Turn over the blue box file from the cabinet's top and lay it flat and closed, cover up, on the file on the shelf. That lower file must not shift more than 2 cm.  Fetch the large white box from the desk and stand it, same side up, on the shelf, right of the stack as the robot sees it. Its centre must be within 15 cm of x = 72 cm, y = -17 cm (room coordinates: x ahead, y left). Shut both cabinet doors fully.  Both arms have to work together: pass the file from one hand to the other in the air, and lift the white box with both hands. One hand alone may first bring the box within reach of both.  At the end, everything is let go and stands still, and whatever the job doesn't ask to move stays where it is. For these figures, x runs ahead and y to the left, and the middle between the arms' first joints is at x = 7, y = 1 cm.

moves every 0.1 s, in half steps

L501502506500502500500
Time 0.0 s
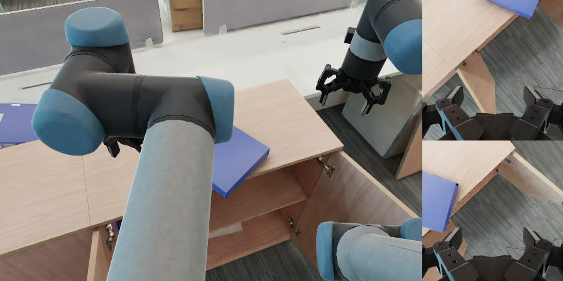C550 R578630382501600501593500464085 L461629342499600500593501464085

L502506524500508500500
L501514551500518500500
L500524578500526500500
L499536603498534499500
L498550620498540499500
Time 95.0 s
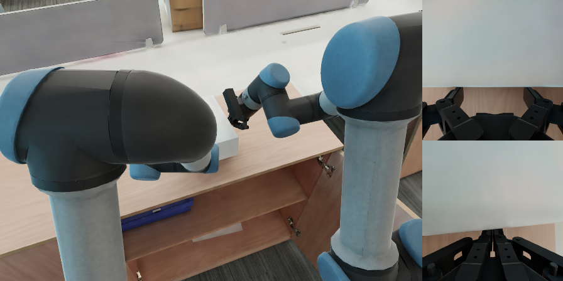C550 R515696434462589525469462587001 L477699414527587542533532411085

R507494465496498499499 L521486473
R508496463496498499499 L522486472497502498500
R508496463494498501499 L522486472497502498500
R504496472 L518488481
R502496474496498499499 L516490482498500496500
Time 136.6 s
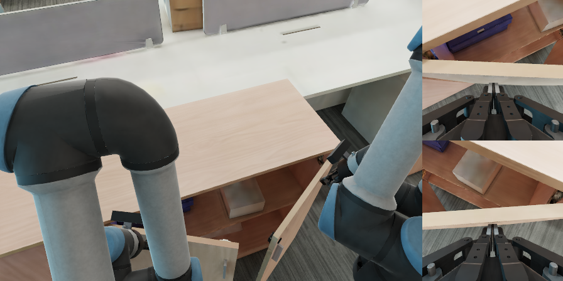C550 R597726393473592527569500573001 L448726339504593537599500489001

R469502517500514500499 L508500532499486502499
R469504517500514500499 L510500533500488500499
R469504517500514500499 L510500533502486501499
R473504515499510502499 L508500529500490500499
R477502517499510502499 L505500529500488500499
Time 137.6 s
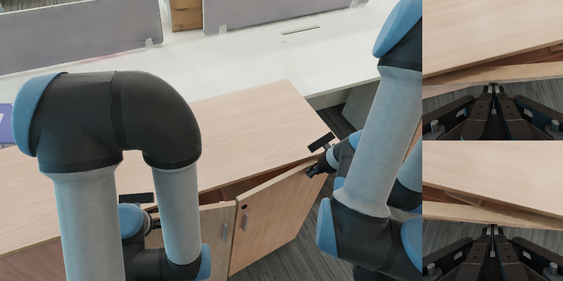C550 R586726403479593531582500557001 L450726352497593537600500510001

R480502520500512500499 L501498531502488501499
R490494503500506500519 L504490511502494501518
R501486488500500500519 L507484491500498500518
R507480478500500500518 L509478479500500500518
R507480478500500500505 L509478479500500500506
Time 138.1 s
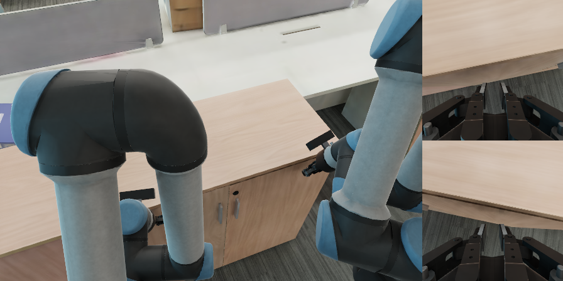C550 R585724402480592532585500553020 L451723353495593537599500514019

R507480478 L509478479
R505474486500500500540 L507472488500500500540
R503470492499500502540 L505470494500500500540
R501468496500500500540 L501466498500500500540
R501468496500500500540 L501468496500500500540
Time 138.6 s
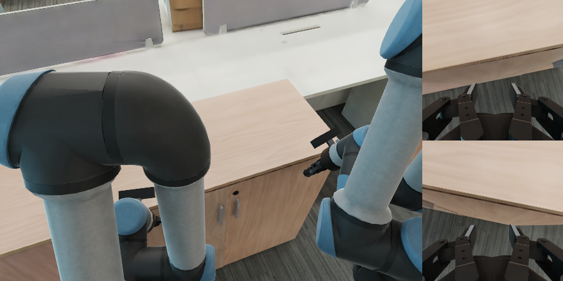C550 R586717399480592532584500554053 L452717350495593537599500514053

R501468496500500500538 L502466497502500501539
R501468496500500500525 L502468497500500500525
R501470496500500500513 L501468498500500500513
R500472497 L500470497
R500484497 L501482498
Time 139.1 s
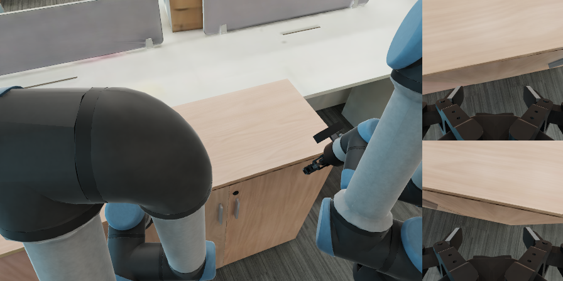C550 R586710398480592533584500554085 L452710350495593537599499514085

R500494500 L501494498
hold
hold
hold
hold
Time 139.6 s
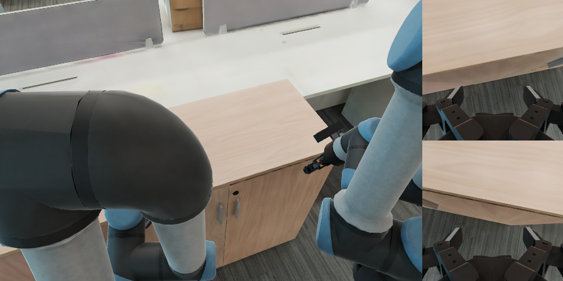C550 R586710398480592533584500554085 L452709350495593537599499514085

hold
hold
hold
hold
hold
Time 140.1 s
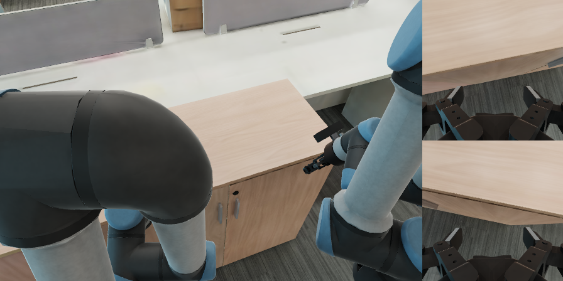C550 R586710398480592533584500554085 L452709350495593537599500514085

hold
hold
hold
hold
hold
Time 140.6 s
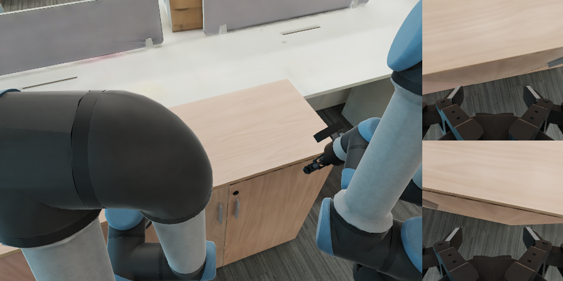C550 R586710398480592532584500554085 L452709350495593537599500514085

done
